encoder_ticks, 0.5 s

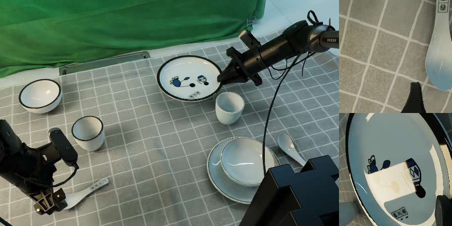R joints -7 124 -82 54 52 -20, 457 -192 70, 25 69 -68, -24 -64 -73, 9. L joints 3 79 -41 -10 53 77, 226 272 77, 6 -14 -99, -93 -37 -1, 61. Camera -92 109 661, 61 -16 -77, -26 -97 0
1972,3455,1118,2661,2636,1823,9,2079,2948,1578,1935,2647,2924,61

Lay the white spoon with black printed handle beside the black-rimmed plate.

1972,3455,1118,2661,2636,1823,0,2060,2999,1637,1915,2537,2937,60
